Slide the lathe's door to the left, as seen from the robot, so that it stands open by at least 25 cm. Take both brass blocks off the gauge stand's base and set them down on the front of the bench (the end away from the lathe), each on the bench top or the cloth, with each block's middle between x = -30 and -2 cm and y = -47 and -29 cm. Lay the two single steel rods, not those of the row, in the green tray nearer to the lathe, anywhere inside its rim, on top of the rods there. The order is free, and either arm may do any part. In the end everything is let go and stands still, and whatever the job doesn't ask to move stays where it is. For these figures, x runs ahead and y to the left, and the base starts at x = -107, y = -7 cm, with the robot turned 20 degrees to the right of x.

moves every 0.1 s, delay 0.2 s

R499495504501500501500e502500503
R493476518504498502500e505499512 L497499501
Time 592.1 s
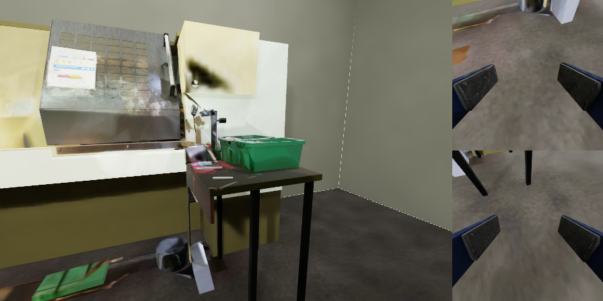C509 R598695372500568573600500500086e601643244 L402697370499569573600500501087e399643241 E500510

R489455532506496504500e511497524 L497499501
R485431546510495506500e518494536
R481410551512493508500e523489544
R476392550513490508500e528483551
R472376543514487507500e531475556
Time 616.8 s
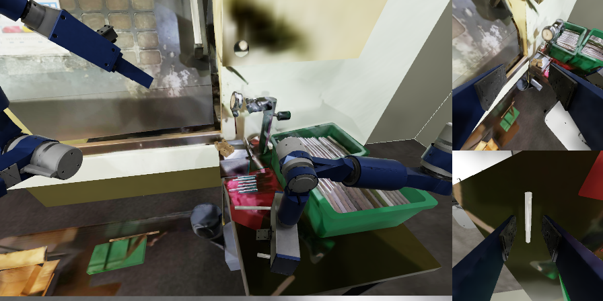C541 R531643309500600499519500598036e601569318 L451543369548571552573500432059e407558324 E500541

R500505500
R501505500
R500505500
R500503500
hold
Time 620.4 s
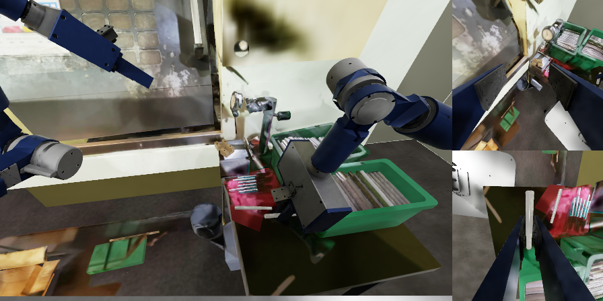C541 R531608319484598509487489599009e612549316 L451543369548571552573500432059e407558324 E500541

R503494548e505496498
R509493554501501502492e505495498
R514493558502501502492e506495497
R521494561502501502492e505494498
R527494562503501501492e505494498
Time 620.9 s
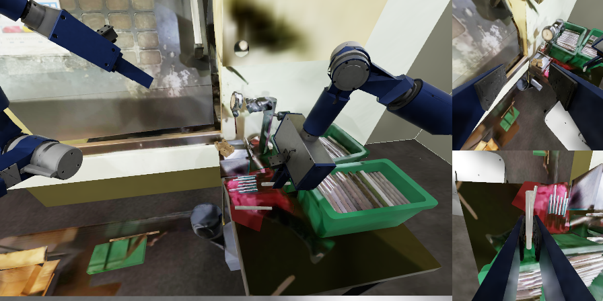C541 R533605343481598511486487598009e613547315 L451543369548571552573500432059e407558324 E500541

R534495561503501500492e505494498
R539496557503501500492e505494498
R543498551503501500492e506495497
R545498545503501500492e505495497
R545499538503502499492e504495498
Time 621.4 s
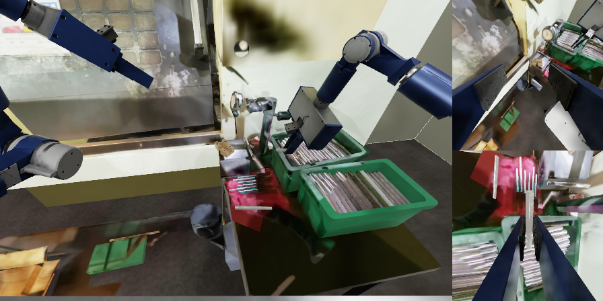C541 R551602374480597516487481597009e616545314 L451543369548571552573500432059e407558324 E500541

R541500531503502499492e503496498
R535500524e502497499
R526500516501500499492e501497499
R515500509e500498499
R506500503e500499500
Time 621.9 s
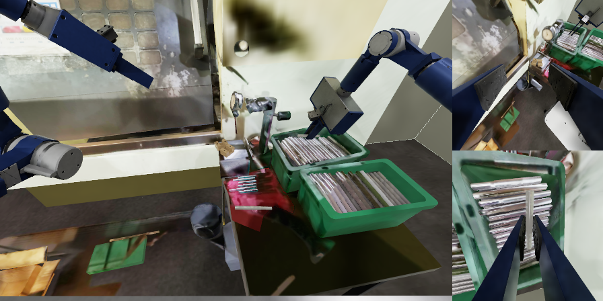C541 R572603390482596520488477597009e618543313 L451543369548571552573500432059e407558324 E500541

hold
hold
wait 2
R499507501
R499514501
R500514500
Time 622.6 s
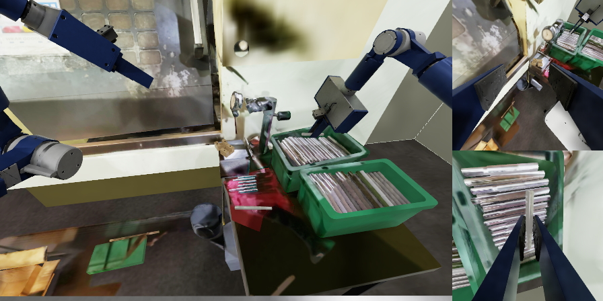C541 R575603392482596521488476596009e618543313 L451543369548571552573500432059e407558324 E500541

R500511500
R500509500
R500508500
R500506500
R500505500
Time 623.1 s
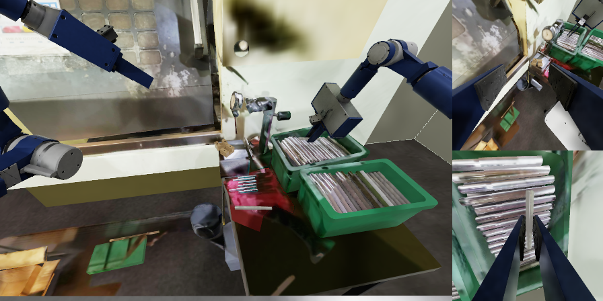C541 R574609392482596521487476596009e619545313 L451543369548571552573500432059e407558324 E500541

R500505500
R501505500
R500504500
R500502500
hold
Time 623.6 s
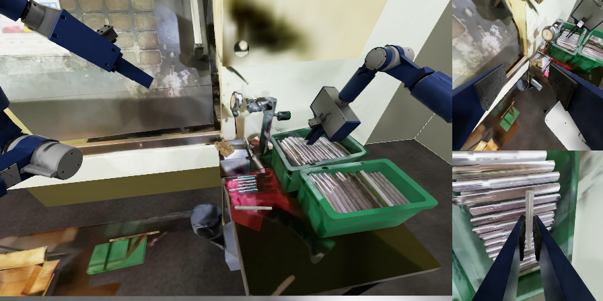C541 R574611392482596521487476596009e619547313 L451543369548571552573500432059e407558324 E500541

hold
hold
R501477500500500500526
R501454499500500500526
R500466501501500500513
R499490500
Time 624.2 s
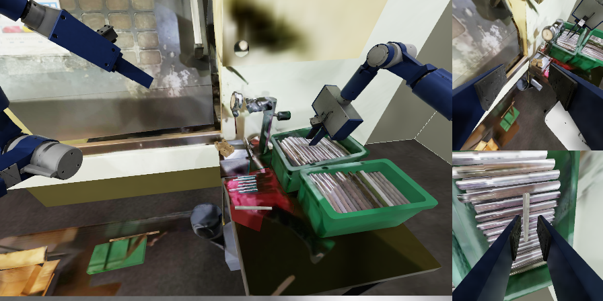C541 R576607392483596521488477597028e619545313 L451543369548571552573500432059e407558324 E500541

hold
hold
hold
R494500497499501500500e496500502
R479500489496502499500e486500505
R460500478493503498500e473500509
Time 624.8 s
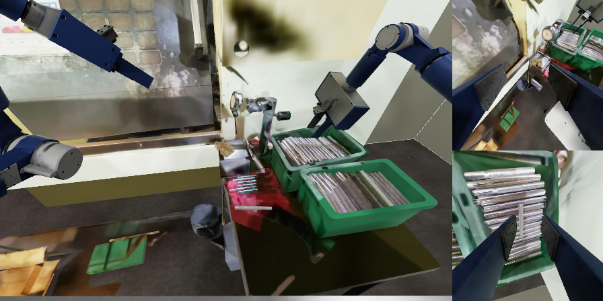C541 R575600392483596522488476596035e616541313 L451543369548571552573500432059e407558324 E500541

R445499468491504497500e463501510
R439498460490505495500e455501510
R439496455490506494500e452502508
R445495454492506493500e453502505
R454495458494506493500e458502502
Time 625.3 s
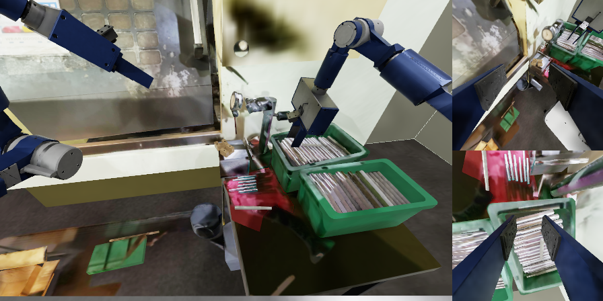C541 R551600377490599508497492600035e601542317 L451543369548571552573500432059e407558324 E500541

R466495466496505494500e467501500
R480497479497502496500e479500499
R492499492e492500500
R498499499
R500499500
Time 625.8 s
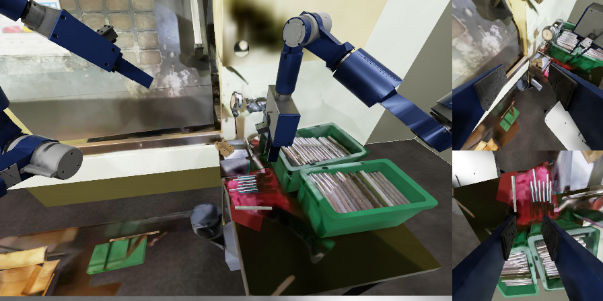C541 R532598361500600499504501600035e584542318 L451543369548571552573500432059e407558324 E500541

hold
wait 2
R496512498e501509502
R487542491500501498500e498531504
R476571480e494554504
R467582469e492565500
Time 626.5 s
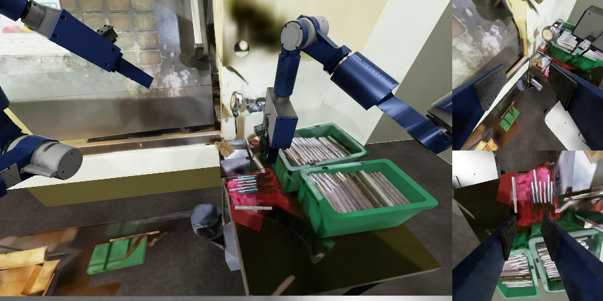C541 R531599361500600499504501600035e583543318 L451543369548571552573500432059e407558324 E500541

R467572465500499502500e492560495
R476546472e496541494
R490519488e498516497
R498503498
hold
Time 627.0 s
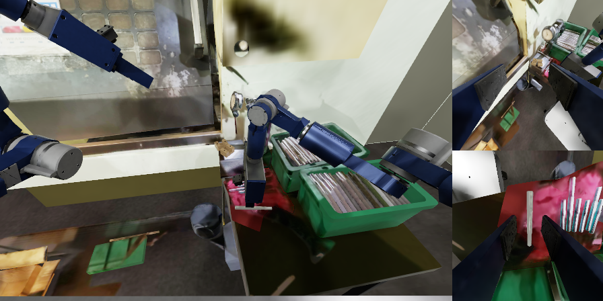C541 R517635347500600499505501600035e580571318 L451543369548571552573500432059e407558324 E500541

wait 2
R500506501500499501500
R501512503
R501515502
R500514500
R500512500
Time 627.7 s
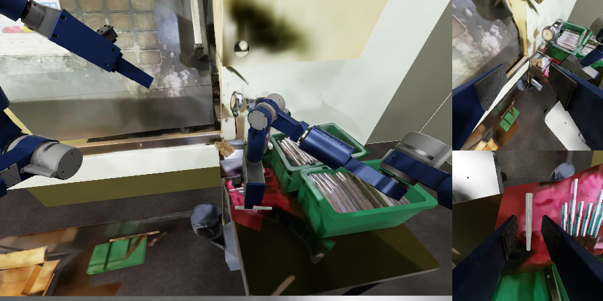C541 R517637347499600499504501600035e580573318 L451543369548571552573500432059e407558324 E500541

R500510500
R500508500
R500506500
R500505500
R500505500
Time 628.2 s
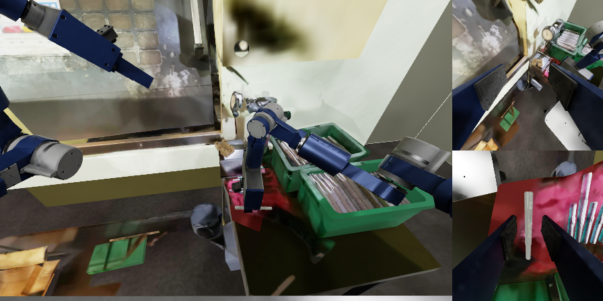C541 R517643348499600499504501600035e580576317 L451543369548571552573500432059e407558324 E500541

R500505500
R500505500
R500503500
hold
hold
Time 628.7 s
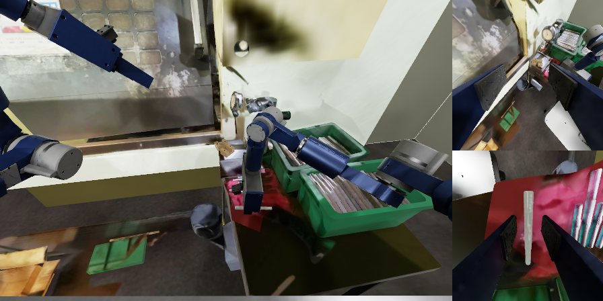C541 R517645348499600499504501600035e580577317 L451543369548571552573500432059e407558324 E500541

hold
hold
R500500500500500500466
R500500500500500500466
R500500500500500500488
R500499500500500500490
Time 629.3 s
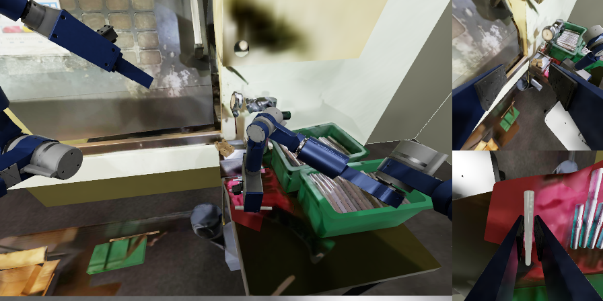C541 R517646348499600499504501600012e580577317 L451543369548571552573500432059e407558324 E500541

R500499500500500500490
R500500500500500500491
R500487500
R501474500
R501482500
R500495500
hold
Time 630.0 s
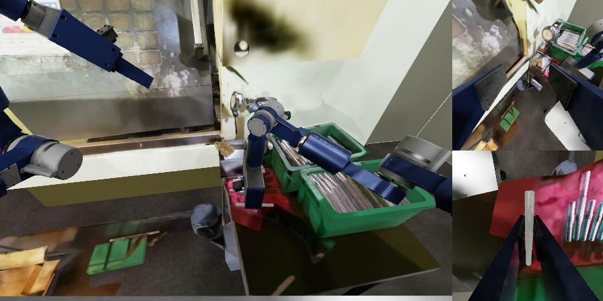C541 R517640348499600499504501600011e581574317 L451543369548571552573500432059e407558324 E500541

hold
R504474505499498502491e504486503
R512417513498492507491e514457508
R518372513500487512491e522435508
R516389505501488511491e519445503
R508449500501494505491e508474500
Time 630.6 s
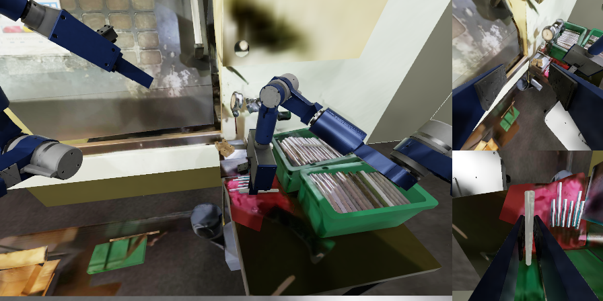C541 R521618350493600497495503600011e583565319 L451543369548571552573500432059e407558324 E500541

R502491500
hold
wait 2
R505501505e504499500
R521504519501500500491e515496500
R541506536503500501491e529494499
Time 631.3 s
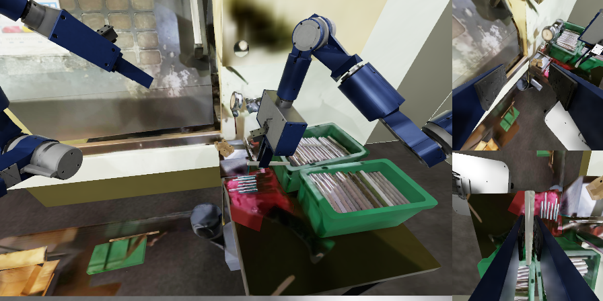C541 R524597351486599498487500599011e588553320 L451543369548571552573500432059e407558324 E500541

R561508548504500501491e540492497
R575508552504501501491e545490493
R582507549505502501491e546490490
R581505541506502500491e543491489
R569503530505502500491e534493489
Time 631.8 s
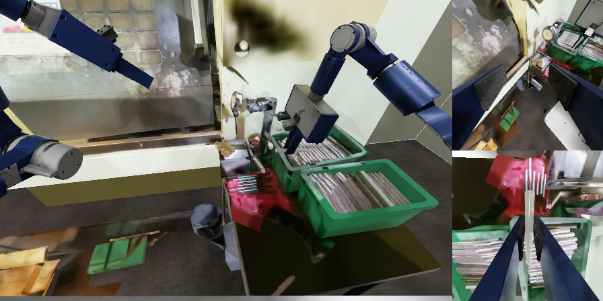C543 R549601361484599502484496599011e605550311 L452544360547571552574500433059e408559314 E500541

R544501518503501500491e521495492
R517500507e508498497
R503499501
hold
hold
